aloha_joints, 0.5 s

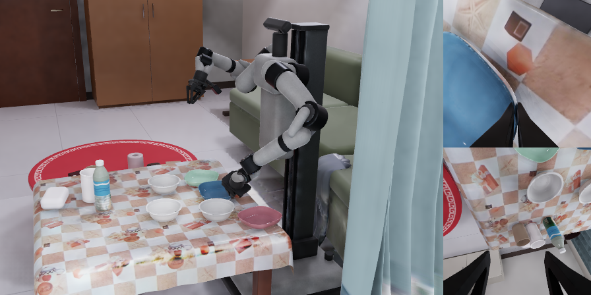R joints 48 72 94 -143 9 -66 -78, 283 -238 328, 45 20 -87, 3 97 23, 52. L joints -14 73 -59 -117 -53 -25 -26, 228 118 26, -3 -54 -84, -48 75 -47, 3. Camera 881 1759 873, -33 -88 -34, -94 35 0
[-0.239, 1.270, -1.029, -2.046, -0.925, -0.443, -0.449, 0.04, 0.841, 1.263, 1.642, -2.498, 0.161, -1.148, -1.355, 0.58]

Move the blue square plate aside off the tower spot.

[-0.235, 1.270, -1.021, -2.046, -0.929, -0.448, -0.458, 0.00, 0.836, 1.231, 1.516, -2.509, 0.039, -1.145, -1.272, 0.49]
